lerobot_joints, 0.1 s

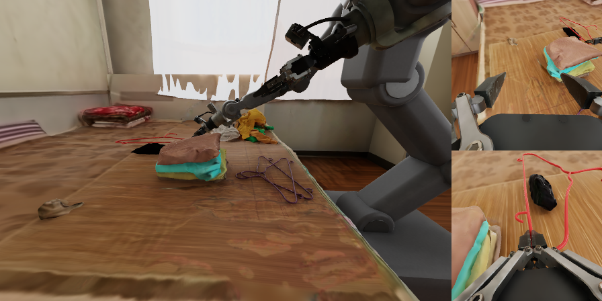R joints -26 83 5 37 29 -14 12, 757 -185 78, 79 -1 -61, -1 -100 0, 5. L joints 100 -41 -54 -127 -46 32 5, 431 333 346, 81 -22 -55, -28 -96 -3, 88. Camera 473 792 364, 7 -95 -32, -100 -8 1
{"right_j1.pos": -25.8, "right_j2.pos": 82.9, "right_j3.pos": 4.6, "right_j4.pos": 37.2, "right_j5.pos": 28.8, "right_j6.pos": -14.4, "right_j7.pos": 12.0, "right_grip.pos": 6, "left_j1.pos": 99.8, "left_j2.pos": -40.6, "left_j3.pos": -54.1, "left_j4.pos": -126.7, "left_j5.pos": -46.4, "left_j6.pos": 32.2, "left_j7.pos": 5.0, "left_grip.pos": 100}

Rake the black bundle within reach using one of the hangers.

{"right_j1.pos": -20.8, "right_j2.pos": 85.3, "right_j3.pos": 0.7, "right_j4.pos": 22.6, "right_j5.pos": 32.4, "right_j6.pos": -6.8, "right_j7.pos": 8.6, "right_grip.pos": 0, "left_j1.pos": 99.8, "left_j2.pos": -40.6, "left_j3.pos": -54.1, "left_j4.pos": -126.7, "left_j5.pos": -46.4, "left_j6.pos": 32.2, "left_j7.pos": 5.0, "left_grip.pos": 100}
